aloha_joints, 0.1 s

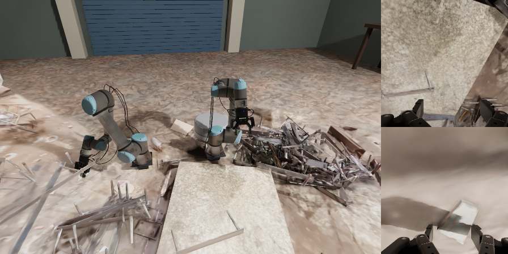R joints -31 -60 138 -169 -55 -88, 39 -794 7, 48 -30 -82, 54 84 1, 63. L joints 71 -127 113 -104 -81 -15, 377 360 486, 48 0 -88, 2 100 1, 88. Camera 1375 -144 1206, -84 15 -53, 17 98 0
[1.246, -2.210, 1.966, -1.810, -1.416, -0.268, 1.00, -0.537, -1.054, 2.409, -2.942, -0.961, -1.533, 0.72]

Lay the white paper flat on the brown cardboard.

[1.246, -2.210, 1.966, -1.810, -1.416, -0.268, 1.00, -0.538, -1.069, 2.411, -2.926, -0.963, -1.534, 0.72]
